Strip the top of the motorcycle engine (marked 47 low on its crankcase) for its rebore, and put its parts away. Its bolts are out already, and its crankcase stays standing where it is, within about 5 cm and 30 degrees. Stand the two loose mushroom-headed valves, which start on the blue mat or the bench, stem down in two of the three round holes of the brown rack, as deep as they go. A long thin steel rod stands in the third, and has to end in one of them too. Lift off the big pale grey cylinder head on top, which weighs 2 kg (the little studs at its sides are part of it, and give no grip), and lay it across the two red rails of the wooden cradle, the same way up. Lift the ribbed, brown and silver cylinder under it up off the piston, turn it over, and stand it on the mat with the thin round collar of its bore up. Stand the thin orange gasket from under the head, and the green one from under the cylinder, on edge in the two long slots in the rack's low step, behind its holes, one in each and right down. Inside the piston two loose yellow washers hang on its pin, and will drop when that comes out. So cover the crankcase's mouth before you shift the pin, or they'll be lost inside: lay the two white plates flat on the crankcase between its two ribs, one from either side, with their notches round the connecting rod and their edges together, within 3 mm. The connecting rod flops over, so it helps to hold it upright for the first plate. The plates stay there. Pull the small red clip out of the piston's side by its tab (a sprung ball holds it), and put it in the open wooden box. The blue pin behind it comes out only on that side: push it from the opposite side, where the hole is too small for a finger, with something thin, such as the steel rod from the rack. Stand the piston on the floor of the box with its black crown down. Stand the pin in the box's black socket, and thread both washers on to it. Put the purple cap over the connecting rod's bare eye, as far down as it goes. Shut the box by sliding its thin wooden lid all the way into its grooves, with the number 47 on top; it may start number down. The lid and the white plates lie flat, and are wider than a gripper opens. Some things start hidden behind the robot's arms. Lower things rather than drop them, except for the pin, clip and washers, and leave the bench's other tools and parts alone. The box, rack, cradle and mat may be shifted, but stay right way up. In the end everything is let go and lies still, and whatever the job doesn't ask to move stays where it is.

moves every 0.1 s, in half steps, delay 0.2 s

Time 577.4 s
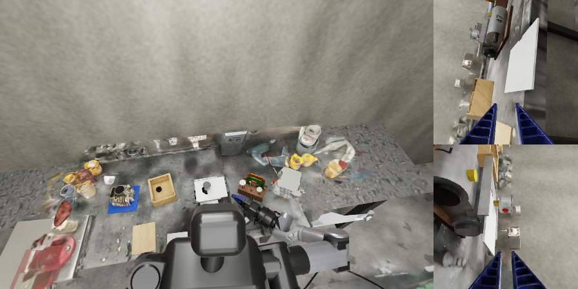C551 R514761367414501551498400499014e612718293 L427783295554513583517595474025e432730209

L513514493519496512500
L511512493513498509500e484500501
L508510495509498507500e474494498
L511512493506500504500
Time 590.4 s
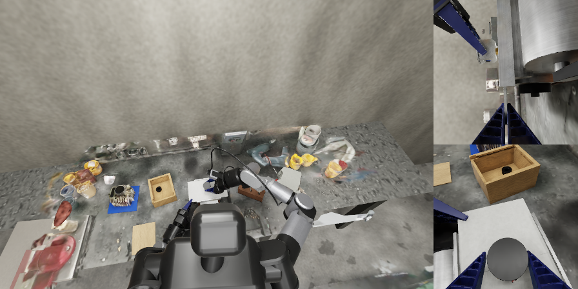C551 R479762380418557507508500600053e584719332 L462769366544502590497600499009e419755236

R550456500502496502495 L472500454
R532472503499486508468 L477474466
R516482505499480512470 L486456477
R509492513497484512483 L491452483
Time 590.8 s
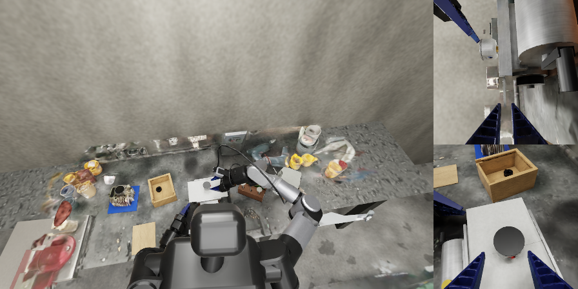C551 R486755379417556503504500600046e588716330 L458768359544502590497600499015e421752230

R505494508498492506500 L497474490
R506510506500494504492 L500492496
R504520504502492506492
R506528504498494506500
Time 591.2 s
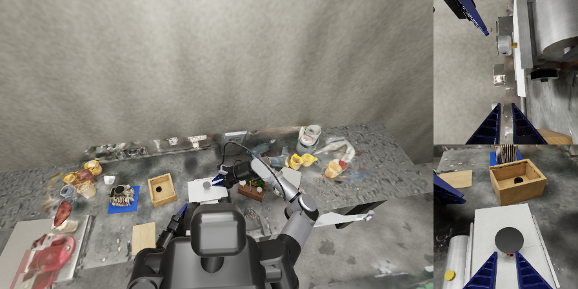C551 R488753380414550494493500600021e585718332 L457761356543502590497600500015e417748226

R504522504498494506500
R504516504498496504500
R504514502498496504500
R504512502
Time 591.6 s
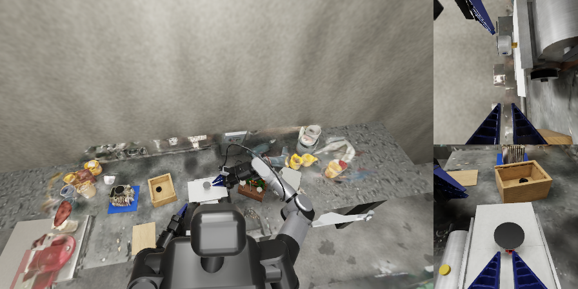C551 R488757381412547489487500599016e582721332 L457761356543502590497600500015e417748226

R504512502500498502500
R504512502500496502500
R502512502
R502506502498500502500e500490504
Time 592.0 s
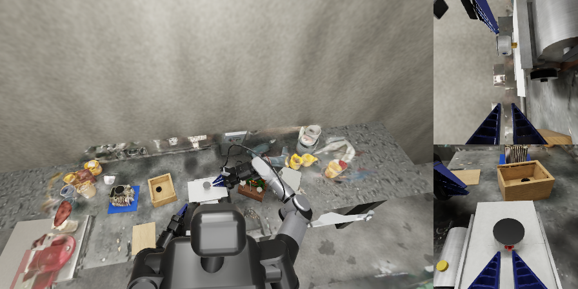C551 R488759381412545486484500599016e580723333 L457761356543502590497600500015e417748226

Re504490502
R504506502
R502504500
hold
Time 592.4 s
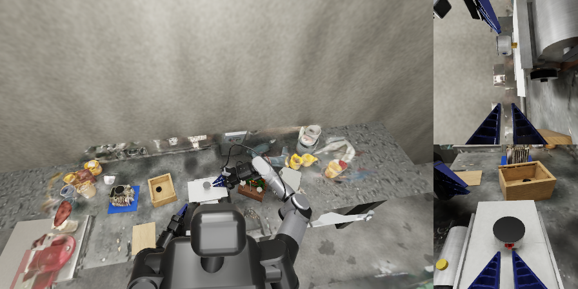C551 R489760381411543485483500599016e580722333 L457761356543502590497600500015e417748226

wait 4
R494504502
R490506503502498500500
R490504503
R490504503
R488506501
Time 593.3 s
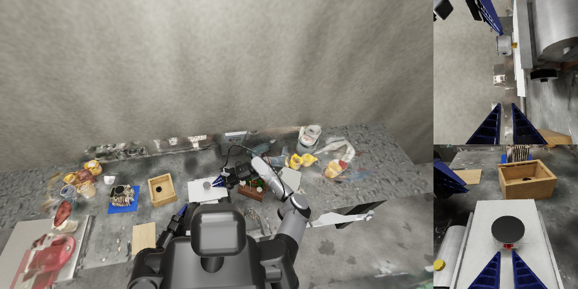C551 R488761381411544485483500598016e579722334 L457761356543502590497600500015e417748226

R488504501
R490502501
R492502499e502492502
R492504499e502492502
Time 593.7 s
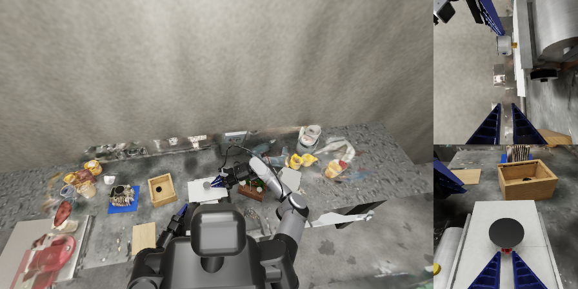C551 R485762382411544484482500598016e577723334 L457761356543502590497600500015e417748226

R490502497
R500500500
R500500500
hold
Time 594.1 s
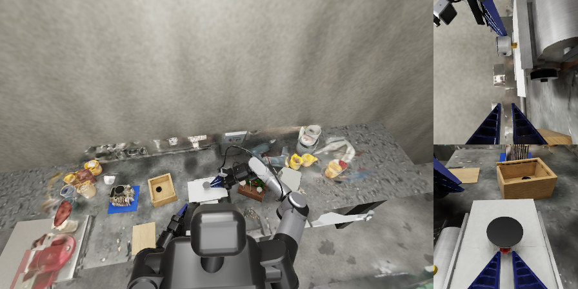C551 R485763382412544485483499599016e577722335 L457761356543502590497600500015e417748226

hold
hold
hold
R498498500500500500484
R500498500500500500484
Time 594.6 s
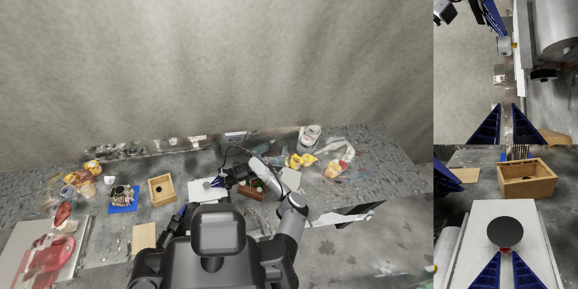C551 R485764382412544485483499598016e577722335 L457761356543502590497600500015e417748226

R500498500500502500495
hold
hold
hold
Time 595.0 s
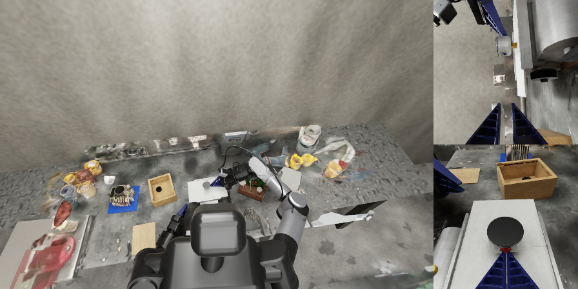C551 R485763382412544485483499599004e577722335 L457761356543502590497600500015e417748226

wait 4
R508500503
R514500503
R516500503
R516498505
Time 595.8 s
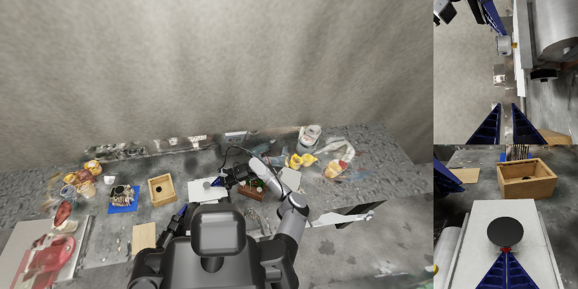C551 R486763382412544485483499599004e578722335 L457761356543502590497600500015e417748226

R516500503
R516500503
R512502503
R506502502
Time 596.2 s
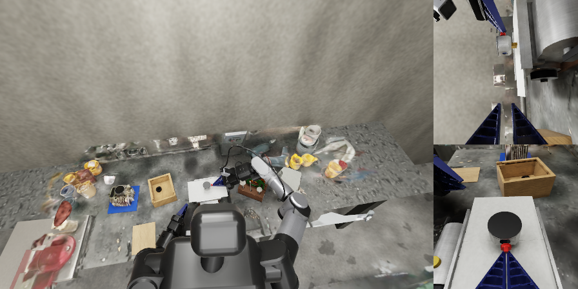C551 R488763382411544485483499599004e579721334 L457761356543502590497600500015e417748226

hold
hold
hold
R493460507
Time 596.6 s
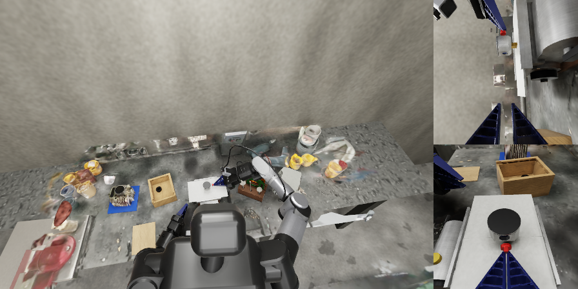C551 R489763383411544485483499599004e579721334 L457761356543502590497600500015e417748226

R485420515
R457432517500502498497
R437470513498508494497
R427492508499508492497
R429500504501510492497
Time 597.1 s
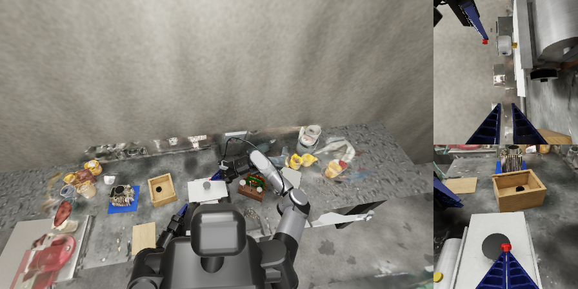C551 R486752385411544486485501599004e577716337 L457761356543502590497600500015e417748226

R428508502501512492497
R428514498501512492497
R454508498500506494497
R456510496500508494497
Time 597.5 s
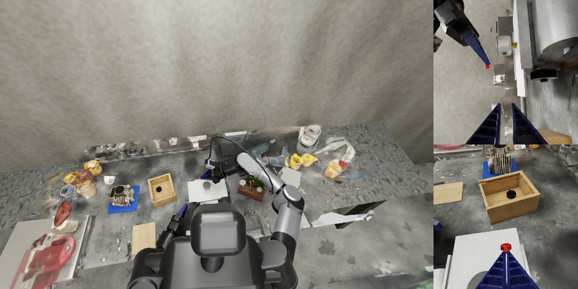C551 R469753387413549495496503600004e570714340 L457761356543502590497600500015e417748226

R441516505500514494497
R426518494502512494497
R456512498502508496497e477484510
R456512498502506496497
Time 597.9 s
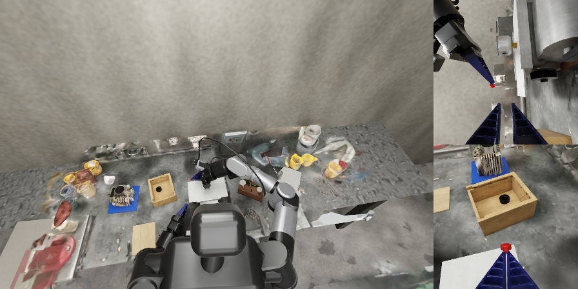C551 R458755388415553502505503600004e565713342 L457761356543502590497600500015e417748226

R443518508502512496497
R428520502504514496497
R458514503502510496497
R457512505504508500497
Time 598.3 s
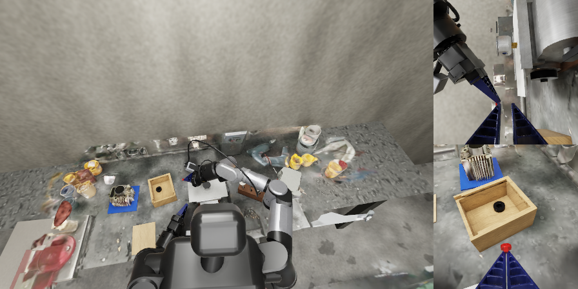C551 R446758389417554510513502599004e558711344 L457761356543502590497600500015e417748226

R445518514504512502497
R431522507504512500497
R459512509502508500497
R461514509502506500497
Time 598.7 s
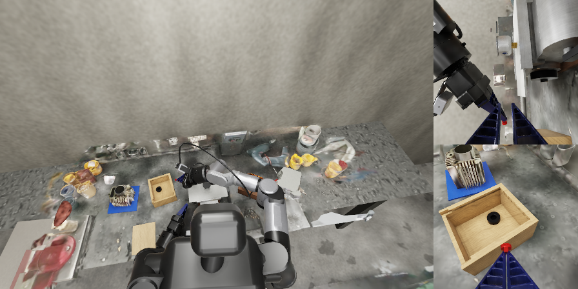C551 R435762390418554518522501598004e549711345 L457761356543502590497600500015e417748226

R455522514502508502497
R451520506504506502497
R471516512502506500497
R475514506
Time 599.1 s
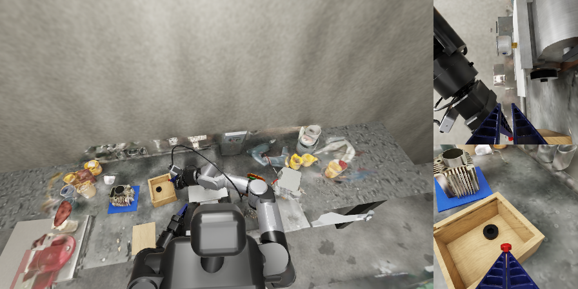C551 R425765391418552523527500596003e539712345 L457761356543502590497600500015e417748226

R478514504
R482510505
R486510505
R488510503
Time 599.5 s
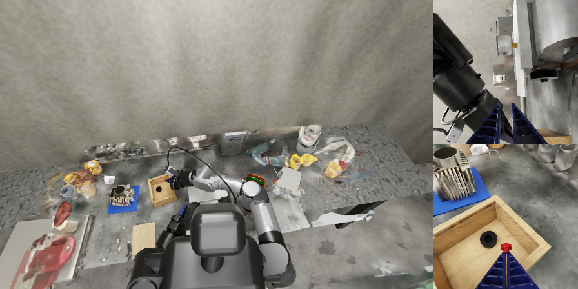C551 R420768392418552524528499596003e533714343 L457761356543502590497600500015e417748226

R488510501
R490508501
R490510501
R492506501
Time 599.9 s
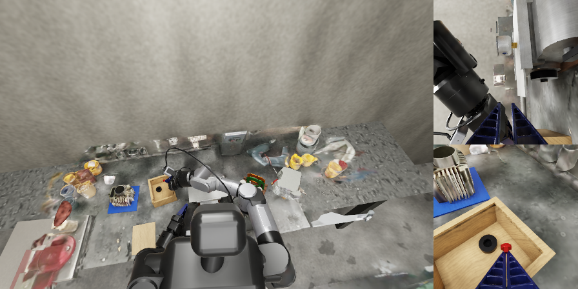C551 R417770393418552525528499596003e529715342 L457761356543502590497600499015e417748226

R498504502
hold
hold
hold
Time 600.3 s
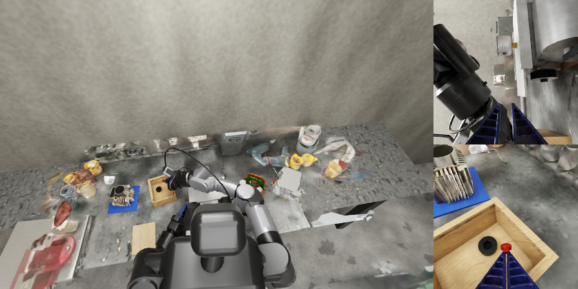C551 R416771393418552525529499596003e527716341 L457761356543502590497600499015e417748226

hold
R500500500500500500514
R500500500502500500505
hold
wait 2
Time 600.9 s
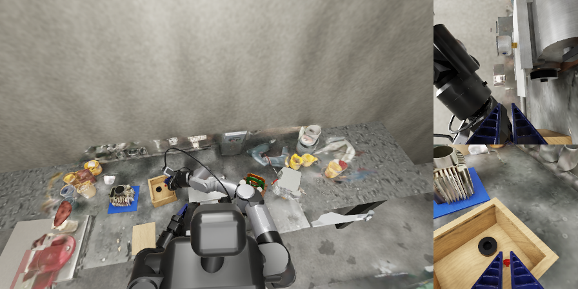C551 R416771393418552525529499596011e527716341 L457761356543502590497600499015e417748226

hold
hold
R500500500500500500505
R500500500500500500505
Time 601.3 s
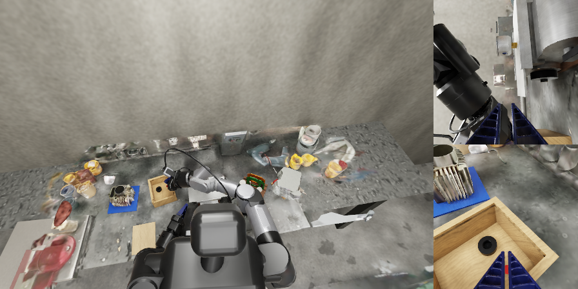C551 R416771393418552525529499596006e527716341 L457761356543502590497600499015e417748226

hold
hold
hold
hold
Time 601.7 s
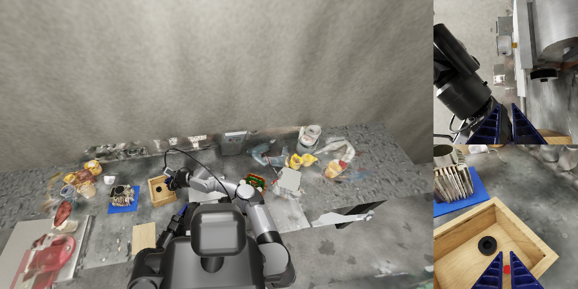C551 R416771393418552525529499596010e528715341 L457761356543502590497600499015e417748226

R520480496500500502505
R543458491498500504505
R547452490
R542458473497494512500
R547464464494494522500
R543478469492496519500
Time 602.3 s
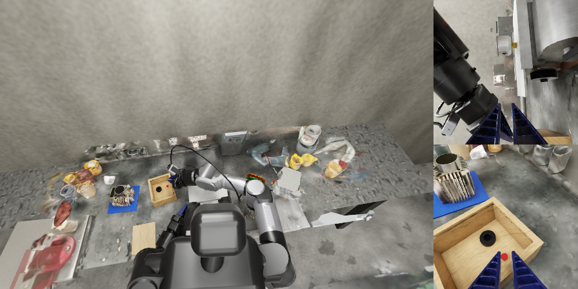C551 R425763392417550525529501596015e539712344 L457761356543502590497600499015e417748226

R541480467495496518500
R549474464496496522500
R555476462496496522500
R555476460497496518505 L506494502502510504500
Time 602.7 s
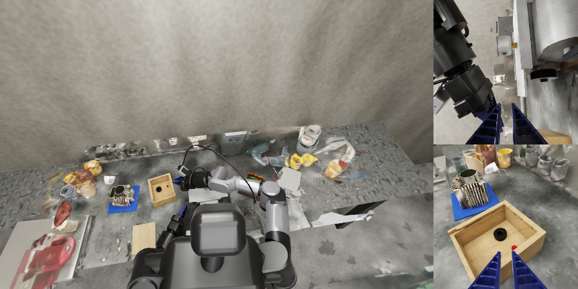C551 R433759387411540521526507596015e554715344 L457761356543502590497600499015e417748226

R555476462497498518505 L512490505505518508500
R555478464499498518500 L513486509509520511500
R557480462499498514500 L511488509507522511500
R561480465499498512500 L511488509507522511500
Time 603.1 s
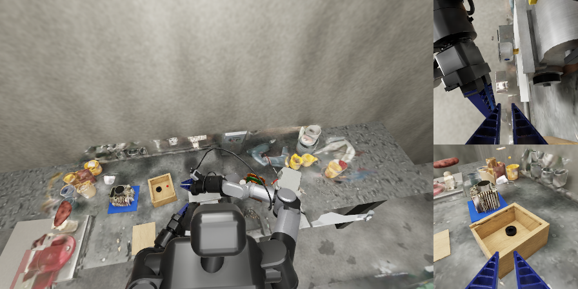C551 R446754378405526518521512597020e572722337 L459760356551502586493600502015e410747230

R559480463501498512500 L511488509507520511500
R561484465501498510500 L513488509507520511500
R561486465504498506500 L513488509507522511500
R561486467504500506500 L513488509507520511500
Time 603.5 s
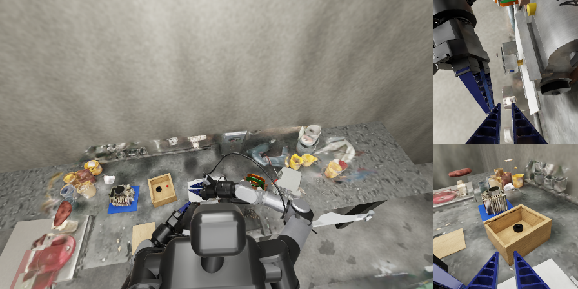C551 R459750371403518516519513597020e585728327 L462758357564502577486599509015e400747237

R561488465502498504505 L515488511507518513500
R563490465502496500505 L517488511507520513500
R561490467504496500500 L519488510507520513500
R561494467504496498500 L519488510507518515505
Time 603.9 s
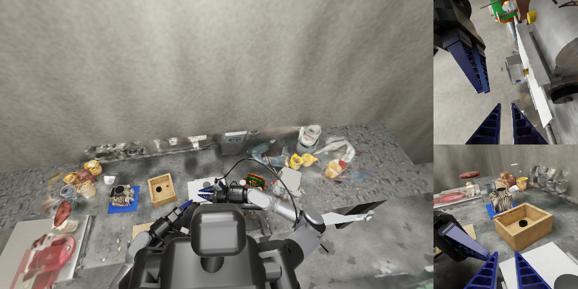C551 R471748364402515515517511598023e595729316 L465756359574504567480597516015e392745247

R563498467504496494500 L521490510509518517505
R563496467504496494500 L523490510509518517500e478492552
R563498467503496492500 L523490510507518517500
R563502467503494490500 L523488510507518517500
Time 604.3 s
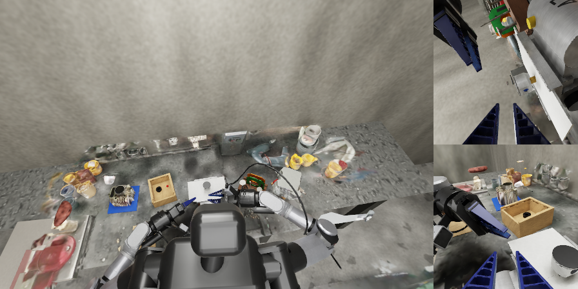C551 R483747357402517513514508599024e603727306 L469754360581509558473594523019e386742256

R561502467505494490500 L525490510509518517500
R561504469503494488500 L527490512509516517500
R563506467503492484500 L527490512507516517500
R563506467505492484500e523438466 L525490512509516519500
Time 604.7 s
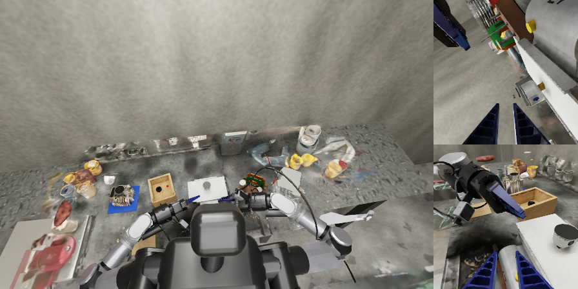C551 R497748349403524508510504599024e610719296 L474752362587517547465588533019e381738269

R563508467503492482500 L527492512508516521505
R563512467502492480500 L531492513509514519505
R557510470503490482500 L529490510509514519500
R557514468502490480500 L531492511507514519500
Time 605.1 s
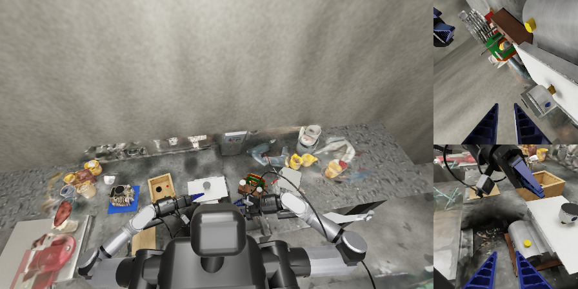C551 R511750342407536503504501600024e615706289 L480750364588527539457580541022e378732282

R561514469502490476500 L535492515508516521500
R554512472502492478500 L533492513507514519500
R527506486501496490500 L539490515508514523500
R506502496 L549492518510518529500
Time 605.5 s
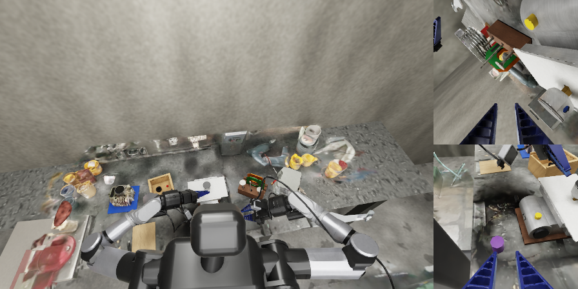C551 R523753336414550497496499600024e616695284 L487749366587538531451572550023e379726295

L561488521512520531506
L565490521510520531506
L569490520510518529500
L569492522510516529500
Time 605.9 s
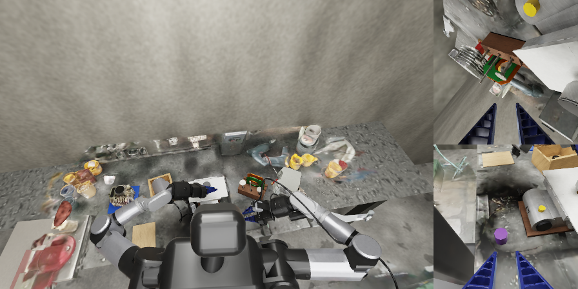C551 R525754335415553496495499600024e616693283 L497748370581554523445557560027e386720311

L545496512507512519500
L545496514507510515500
L559504517508510523500
L561496513506510521500
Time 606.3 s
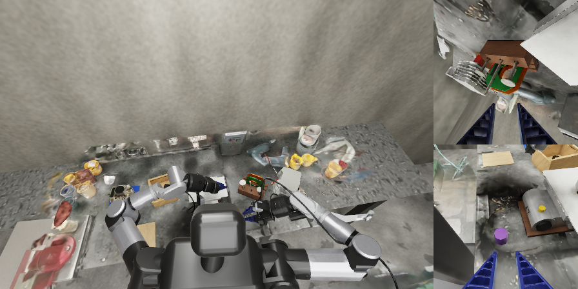C551 R525754335415553496495499600024e616693283 L508747373573566519443544569029e399715326

L557500513509506519500
L563506515511506519500
L565504509511506517500
L539502509507502513500
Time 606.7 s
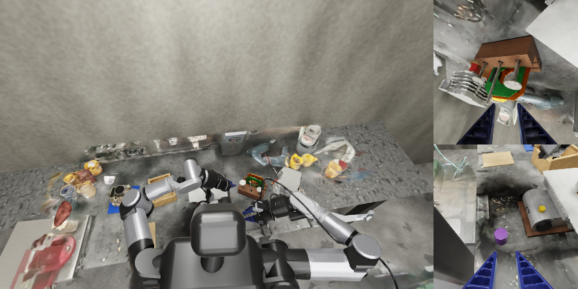C551 R525753335415553496495499600024e616693283 L520748376564575519441531575029e413710335

L532504507507502509500
L531506509507500509500
L534504503507500509500
L526502504505500508500
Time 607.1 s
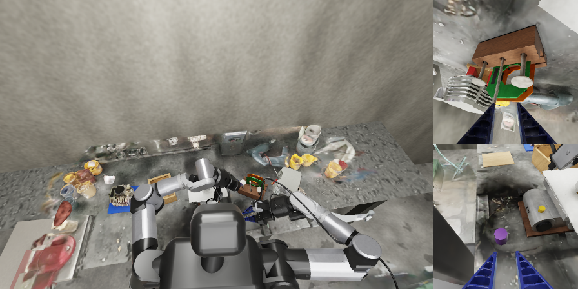C551 R525753335415553496495499600024e616693283 L529749377557579522440522577029e425707339

L522504502504500506500
L518502503504498504500
L514502501504500504500
L512502501
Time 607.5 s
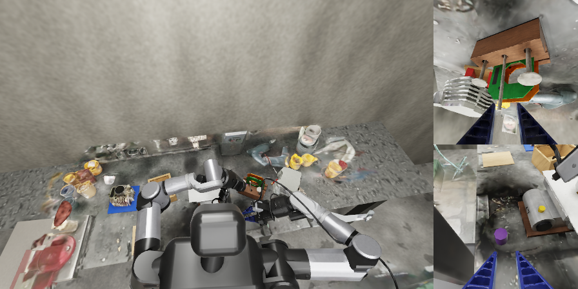C551 R525753335415553496495499600024e616693283 L534750378554580525439516578029e432705340

L510502503504500502500
L510502503
L512500499502500502500
L510500501
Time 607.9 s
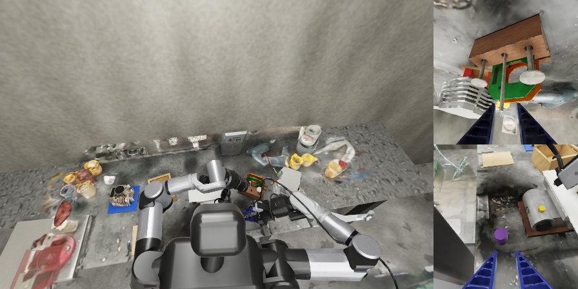C551 R525753335415553496495499600024e616693283 L536750379552581527439513578029e434704340

L506500500
hold
hold
hold
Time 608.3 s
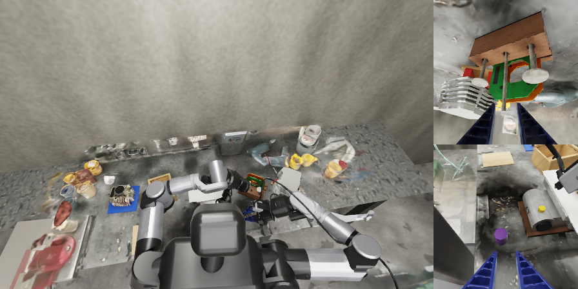C551 R525753335415553496495499600024e616693283 L537751379552581528439512578029e436704340

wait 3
L506506502506500502500
L512514505510500503500
L516518501506502500492
L514516501502502500492
L508516505500500500494
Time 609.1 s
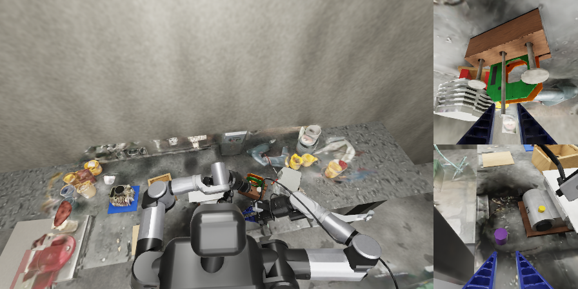C551 R525753335415553496495499600024e616693283 L539752380550580531438508578027e438705340

L508512505
L506512502
L506510502
L504510502
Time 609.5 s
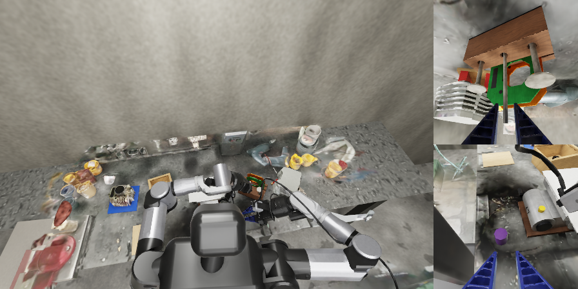C551 R525753335415553496495499600024e616693283 L541755380550580532439507579021e440706340

L506510502
L506510502
L502506500502500500480
L500502500502500500480
